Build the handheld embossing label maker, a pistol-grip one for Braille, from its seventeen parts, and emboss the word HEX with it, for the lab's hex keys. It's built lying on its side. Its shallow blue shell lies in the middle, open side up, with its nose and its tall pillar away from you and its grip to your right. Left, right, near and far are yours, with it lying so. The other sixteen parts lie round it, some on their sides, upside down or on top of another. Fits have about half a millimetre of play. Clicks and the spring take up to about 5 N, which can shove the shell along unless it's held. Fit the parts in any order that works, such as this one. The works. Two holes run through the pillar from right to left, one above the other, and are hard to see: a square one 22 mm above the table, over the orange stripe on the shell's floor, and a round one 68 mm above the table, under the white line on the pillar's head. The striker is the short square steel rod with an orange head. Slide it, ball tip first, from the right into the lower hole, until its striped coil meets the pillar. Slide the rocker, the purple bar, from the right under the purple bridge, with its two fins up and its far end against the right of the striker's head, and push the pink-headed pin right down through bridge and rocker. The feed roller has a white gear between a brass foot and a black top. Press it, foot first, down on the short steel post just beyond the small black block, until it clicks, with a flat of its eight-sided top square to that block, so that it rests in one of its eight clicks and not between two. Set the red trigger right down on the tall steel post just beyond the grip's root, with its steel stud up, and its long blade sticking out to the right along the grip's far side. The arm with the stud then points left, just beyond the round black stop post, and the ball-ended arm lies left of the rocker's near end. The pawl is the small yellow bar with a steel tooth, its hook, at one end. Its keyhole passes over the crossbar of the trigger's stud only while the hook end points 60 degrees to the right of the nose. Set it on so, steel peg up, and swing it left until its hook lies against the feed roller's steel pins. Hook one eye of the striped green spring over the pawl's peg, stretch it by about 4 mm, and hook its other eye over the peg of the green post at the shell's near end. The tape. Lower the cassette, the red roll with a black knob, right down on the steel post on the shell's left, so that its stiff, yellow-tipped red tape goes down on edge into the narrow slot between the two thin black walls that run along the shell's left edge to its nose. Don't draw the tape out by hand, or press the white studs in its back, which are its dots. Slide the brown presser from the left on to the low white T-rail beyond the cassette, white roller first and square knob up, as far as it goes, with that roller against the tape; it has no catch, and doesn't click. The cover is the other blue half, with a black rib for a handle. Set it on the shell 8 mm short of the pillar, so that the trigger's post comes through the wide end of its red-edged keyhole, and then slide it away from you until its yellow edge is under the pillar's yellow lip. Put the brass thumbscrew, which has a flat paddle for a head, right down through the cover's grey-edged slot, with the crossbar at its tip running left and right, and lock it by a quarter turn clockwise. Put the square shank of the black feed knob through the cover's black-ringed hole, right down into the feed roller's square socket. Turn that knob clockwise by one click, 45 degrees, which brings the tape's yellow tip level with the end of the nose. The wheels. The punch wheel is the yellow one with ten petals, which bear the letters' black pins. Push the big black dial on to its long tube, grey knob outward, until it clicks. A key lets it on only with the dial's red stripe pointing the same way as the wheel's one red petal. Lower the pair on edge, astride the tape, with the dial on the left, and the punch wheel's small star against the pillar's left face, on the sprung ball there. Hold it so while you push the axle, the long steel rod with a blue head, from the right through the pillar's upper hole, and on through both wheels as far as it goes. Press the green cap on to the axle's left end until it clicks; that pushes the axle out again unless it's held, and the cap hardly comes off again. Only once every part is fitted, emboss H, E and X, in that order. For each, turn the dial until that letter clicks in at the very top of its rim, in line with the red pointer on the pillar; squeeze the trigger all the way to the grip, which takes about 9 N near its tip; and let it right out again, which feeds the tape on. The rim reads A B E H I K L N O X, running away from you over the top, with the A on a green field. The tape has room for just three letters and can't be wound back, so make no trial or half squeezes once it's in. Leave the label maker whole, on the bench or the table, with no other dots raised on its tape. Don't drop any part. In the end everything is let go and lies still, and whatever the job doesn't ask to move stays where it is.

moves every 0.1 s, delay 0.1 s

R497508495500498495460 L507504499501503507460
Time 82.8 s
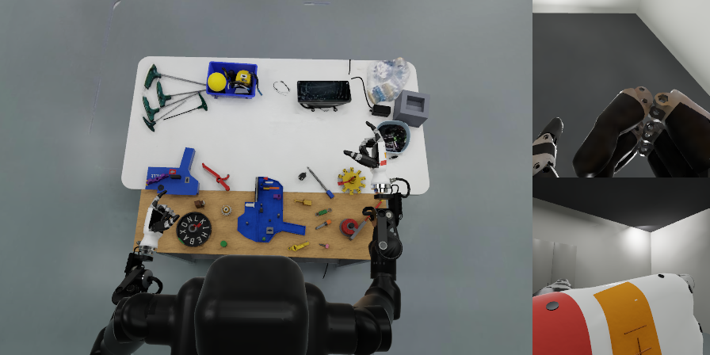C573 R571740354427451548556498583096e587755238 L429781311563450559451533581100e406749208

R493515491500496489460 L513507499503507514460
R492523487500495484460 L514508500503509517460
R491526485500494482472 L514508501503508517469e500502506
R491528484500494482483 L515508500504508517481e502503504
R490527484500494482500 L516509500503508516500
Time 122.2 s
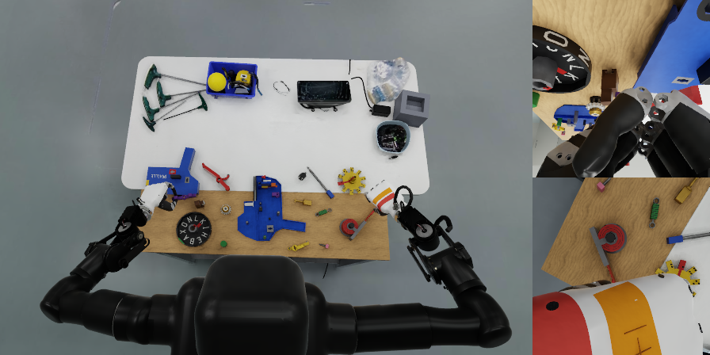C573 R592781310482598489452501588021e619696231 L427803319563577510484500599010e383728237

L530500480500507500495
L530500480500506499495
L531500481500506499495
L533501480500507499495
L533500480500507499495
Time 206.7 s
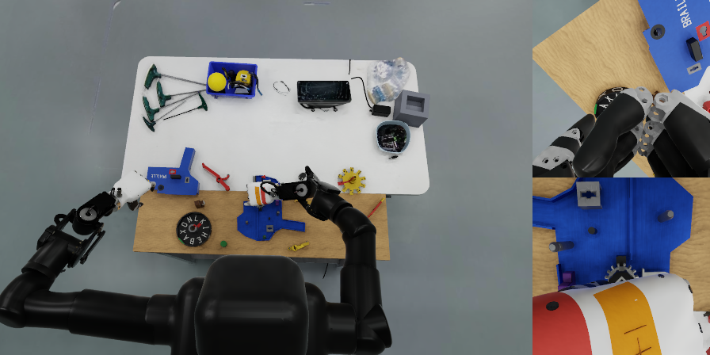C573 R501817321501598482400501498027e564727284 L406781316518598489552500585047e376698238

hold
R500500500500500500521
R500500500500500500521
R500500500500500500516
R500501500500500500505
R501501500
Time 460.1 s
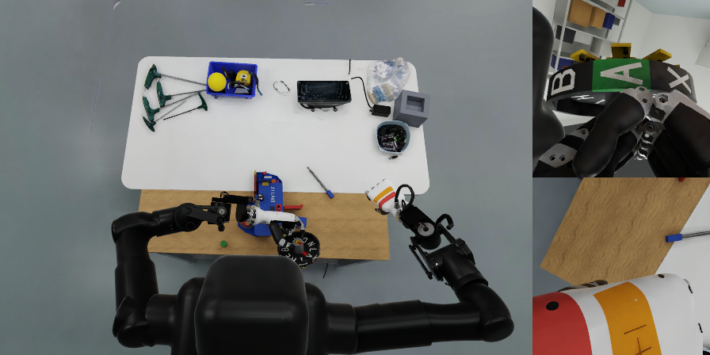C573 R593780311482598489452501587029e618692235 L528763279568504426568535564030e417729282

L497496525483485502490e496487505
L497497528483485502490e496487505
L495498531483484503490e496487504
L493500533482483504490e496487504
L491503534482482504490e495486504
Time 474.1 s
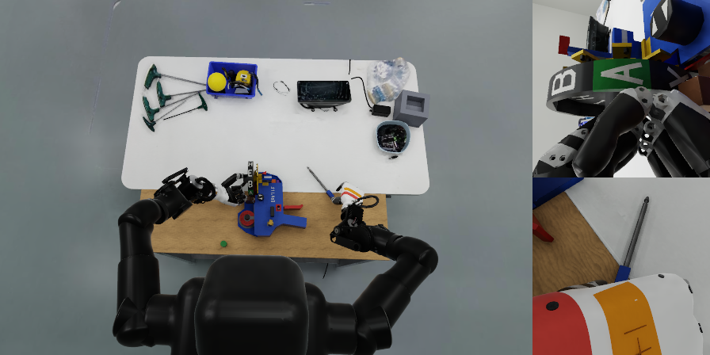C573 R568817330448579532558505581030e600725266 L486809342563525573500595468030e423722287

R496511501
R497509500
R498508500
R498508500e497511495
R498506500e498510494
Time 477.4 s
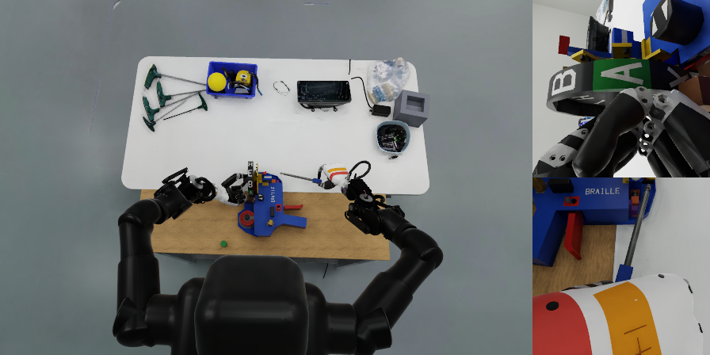C573 R552806339437577490492506599015e600718269 L486809342563525573500595468030e423722287

R488490513502483500490
R492493509501490500490
R495500507501496500490
R498506504501497500490
R498508502
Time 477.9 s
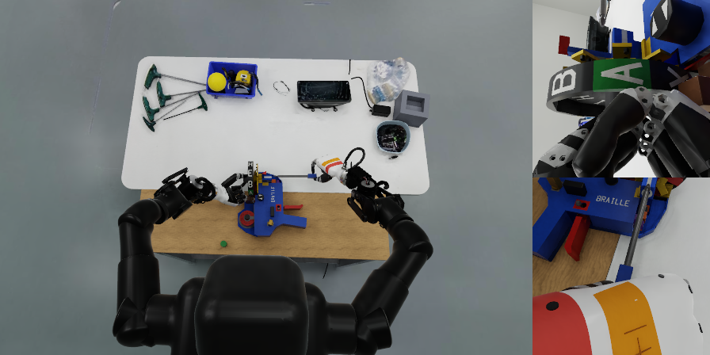C573 R548804342440577479472504596015e595719273 L486809342563525573500595468030e423722287

R499507502500499500490
R499506502
R499506502
R500507501
R500505501
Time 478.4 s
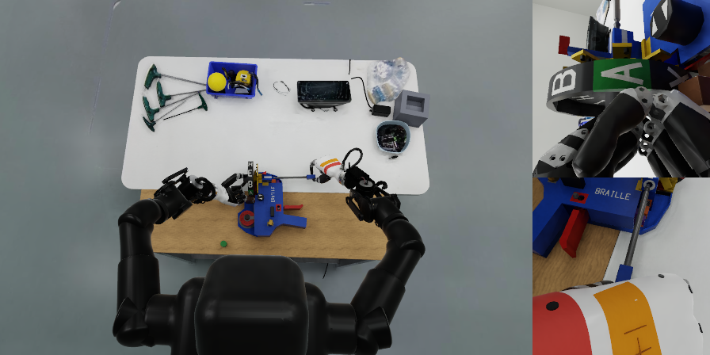C573 R547808343440577478470505595015e592722274 L486809342563525573500595468030e423722287

R500501501
R499499501
R499498501
R500498502
R501498502
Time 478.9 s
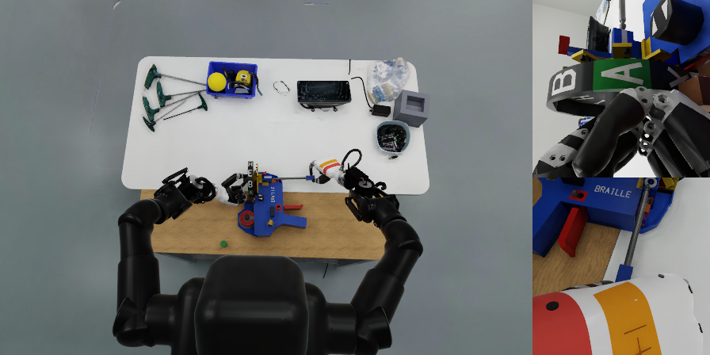C573 R547809343440577478470504595015e592723275 L486809342563525573500595468030e423722287

R501498502
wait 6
R498500500
R495500500499499501490
R495500499
R495500499
R495500499
R495500500
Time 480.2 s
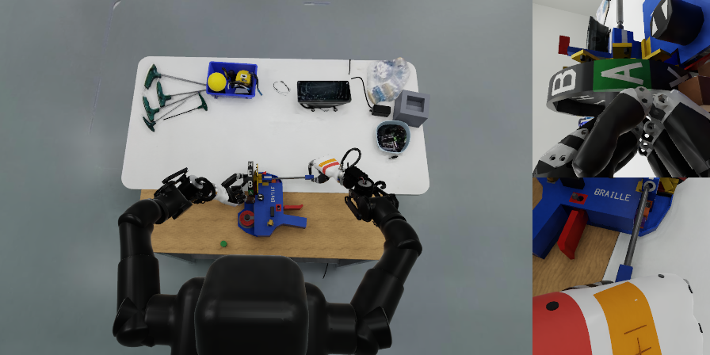C573 R546809343440576477470505595015e591723275 L486809342563525573500595468030e423722287

R493500500
R491501499
R490500499
R489500498
R488500498
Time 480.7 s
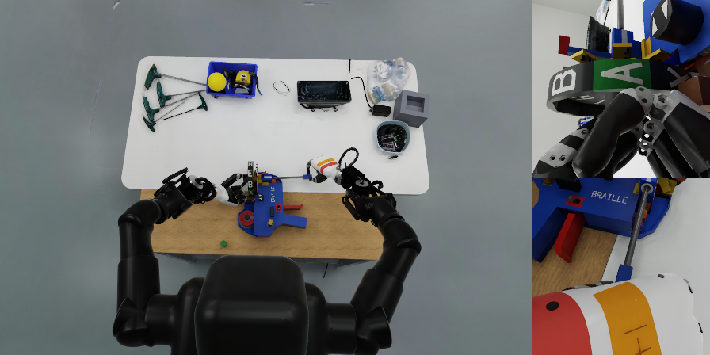C573 R544809343440577477470505595015e591723275 L486809342563525573500595468030e423722287

R489500498
R490500498
R489500498
R489500498
R491500498
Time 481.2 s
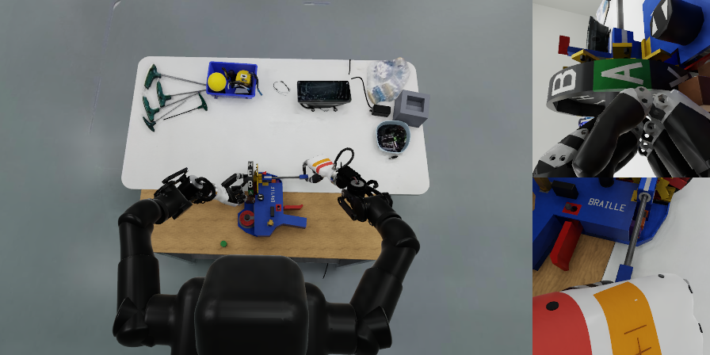C573 R541809343440577477470505595015e590723276 L486809342563525573500595468030e423722287

R493501498
R494501498
R495500498
R496500498
R496501498
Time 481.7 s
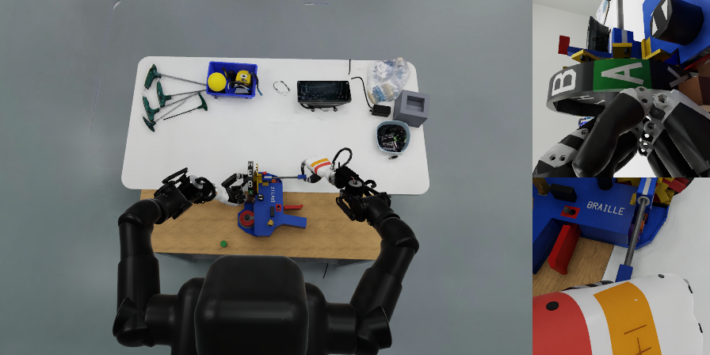C573 R539809343440577477470504595015e589723276 L486809342563525573500595468030e423722287

R496501498
R496500499
R497500499
R498500499
R498500499
R498500499
R497500500 L501500500
R496500501
R494500501
R493500500
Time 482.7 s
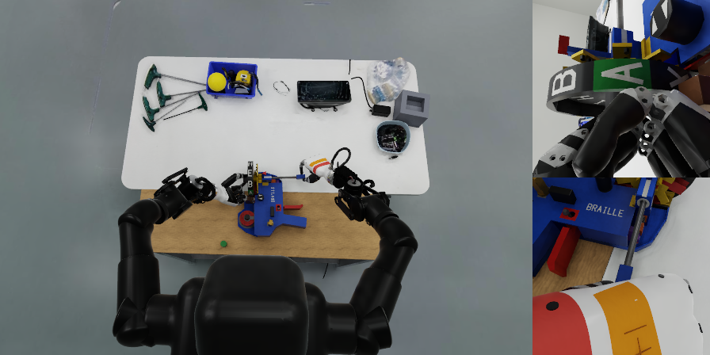C573 R538809343440576477470505595015e589723277 L486809342563525573500595468030e423722287

R493499500
R492499500
R493499500 L502500499
R495499500 L502500499
R496499500 L502499499
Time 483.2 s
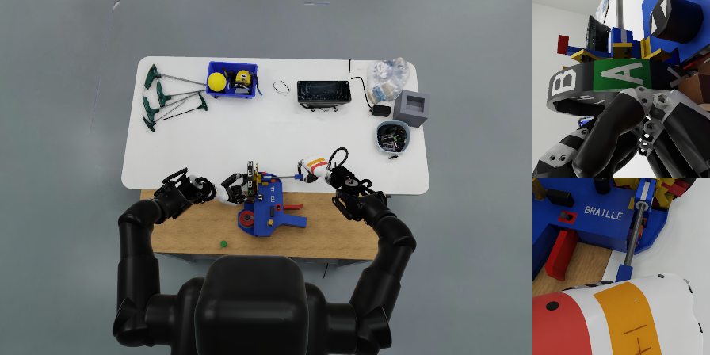C573 R536809343440576477470505595015e588723277 L486809342563525573500595468030e423722287

R497499500 L502499499
R498499500 L502499499
R498499500 L502499499
L502499499
L502499499
L502499499
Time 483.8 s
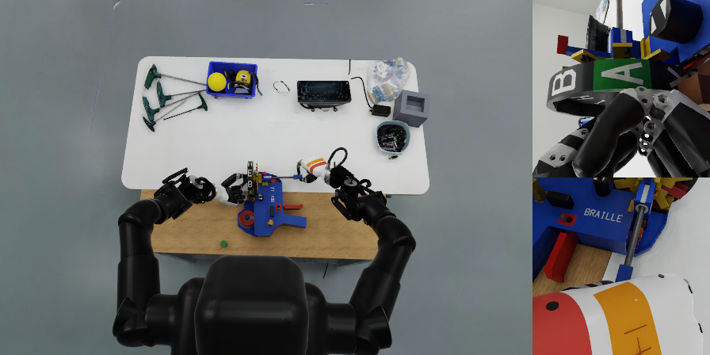C573 R535809343440576477470505595015e587723277 L486809342563525574500595468030e423722287

L502499499
L502499499
R499500501
R497500502 L501499500500499499490
R495500501
R495500501
R495500501 L501498500
R494500501 L501498500
R497500500 L502498499
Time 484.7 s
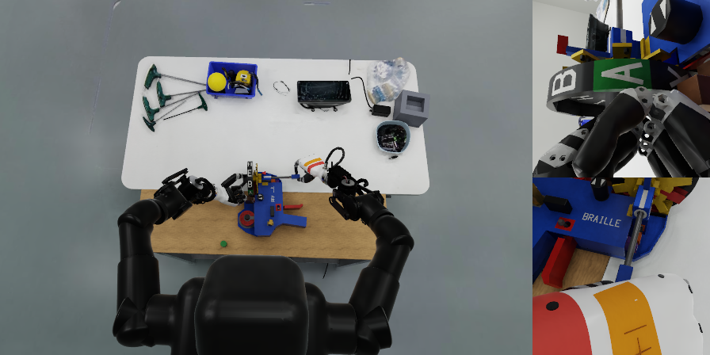C573 R533809343439576477469505595015e586724278 L486809342562525574500595468030e423723287

L502499500
hold
hold
hold
hold
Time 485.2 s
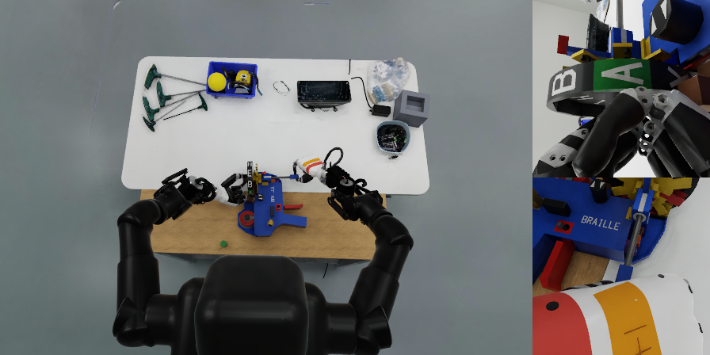C573 R532809343439576477469505595015e586724278 L486809342562525574500595468030e423722287

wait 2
R499502500500501501490 L501499499
R498504499 L500500499
R498503499
R497502499
R495502499
R493502498
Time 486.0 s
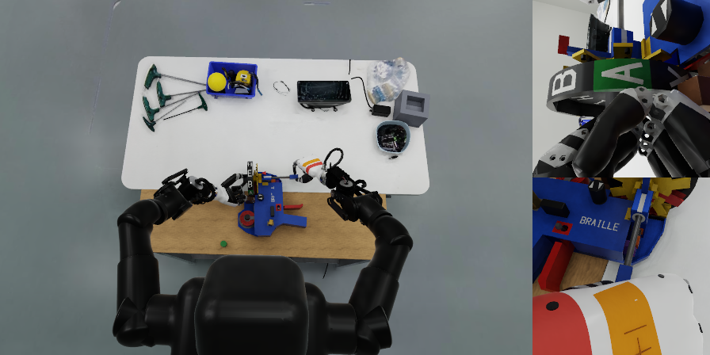C573 R532809343439576478470504595015e586724278 L486809342562525574501595468030e423723287

R491502498
R492502497
R492502497
R493501496
R493501496
R493502496 L502500499
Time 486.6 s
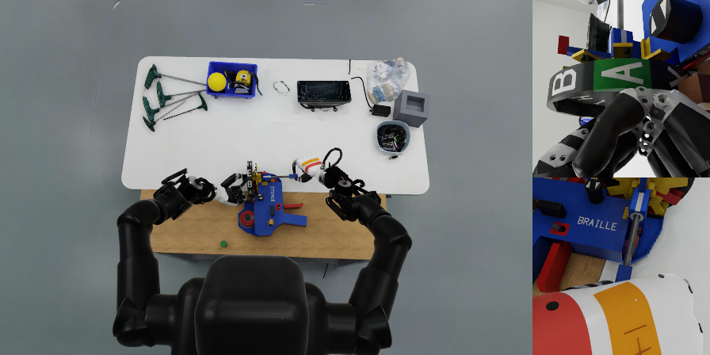C573 R531809344439576479471504596015e586724278 L485809342562525574501595468030e422722287

R493502496 L502500499
R493501496 L502500499
R493501496 L502500499
R494499496500500500490 L501500498500499500490
R495496497500500498490 L500500498500498501490
R496495497 L500500498
R499497500
R496499500 L498500500
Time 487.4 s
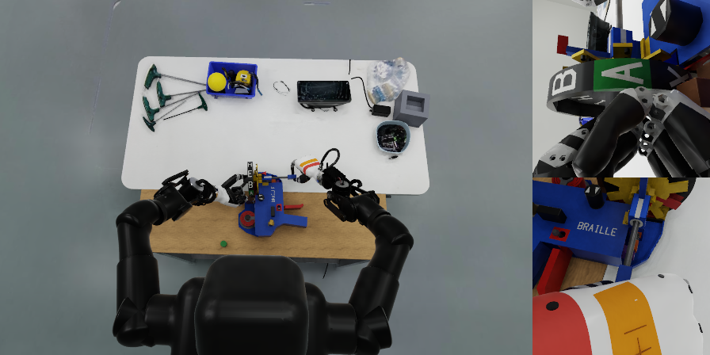C573 R530809343440577478472505596015e586723278 L486809341561525575501595468030e422722287

R494499501 L498500500
R492499500
R494499500
R495499500
R495499500
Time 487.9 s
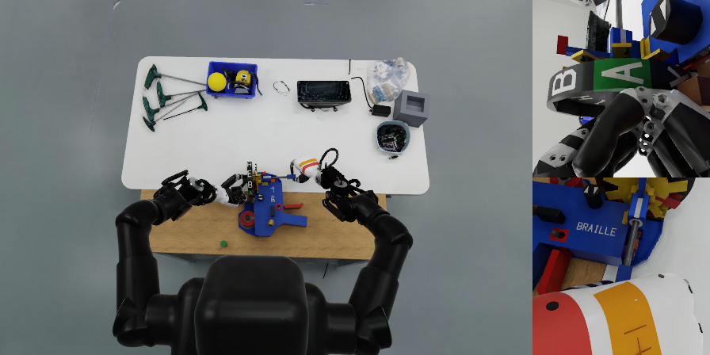C573 R529809343441578479472505596015e585723278 L485809341561525575500595468030e422722287

R495498499
R495498499
R495498499
R495499499
R495499499
R496501500 L500500500
R496503501500498503490 L499500500500499500490
R496503500
R495502499
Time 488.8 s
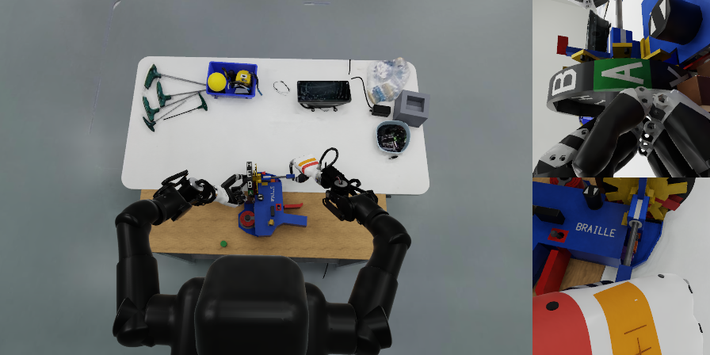C573 R529809344439577478471504596015e585724278 L485809341560525576501595468030e422722287

R494501499
R494501499
R494501499
R496501499
R498501499
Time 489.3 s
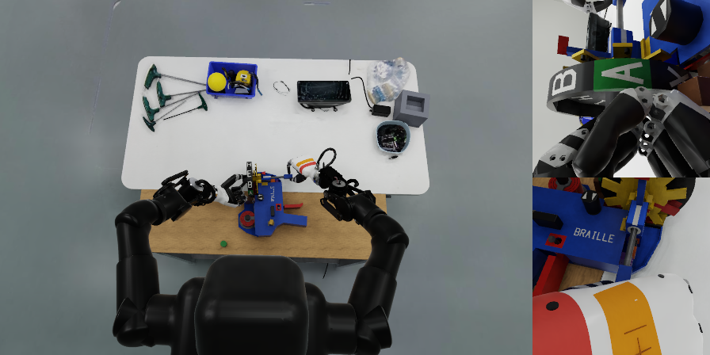C573 R526809343439576478471504595015e584725279 L485809341560525576501595468030e421722287

hold
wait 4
R497501500
R495500501 L500500499
R494500500
R494500500
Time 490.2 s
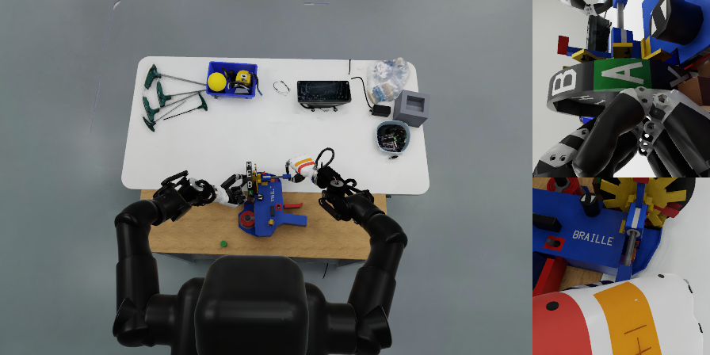C573 R525809344439576478471504595015e583725279 L485809341560525576501595468030e421722287

R493500499
R491500499
R492500498
R493500498 L502500499
R494500497 L502500499
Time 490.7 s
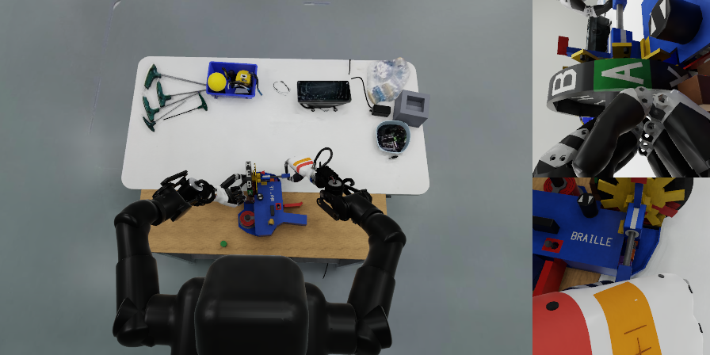C573 R524809344440577479471504596015e582725279 L485809341560525576501595468030e421722287

R494500497 L502500499
R494500497 L503500499
R495500497 L503500499
R498500499 L502500499
hold
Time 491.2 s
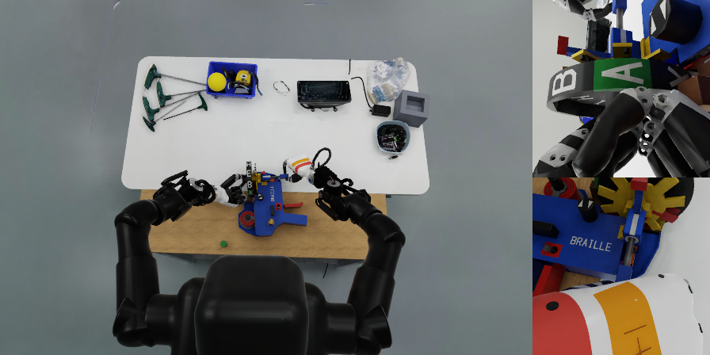C573 R523809344439576478471504596015e582725280 L485809341560525576501595468030e421722287

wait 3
R498500501 L500500499500499500490
R496499502500499499490 L500499499
R495499502
R493499501
R493499501
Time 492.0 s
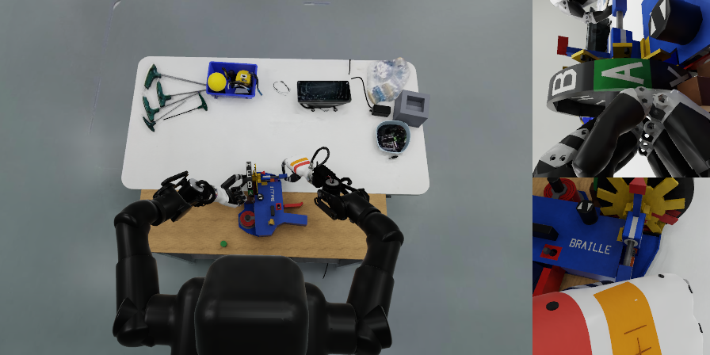C573 R521809344440576477470505595015e581725280 L485809341559525577501595468030e421722287

R492499501
R494499501
R497499501
R498499501
hold
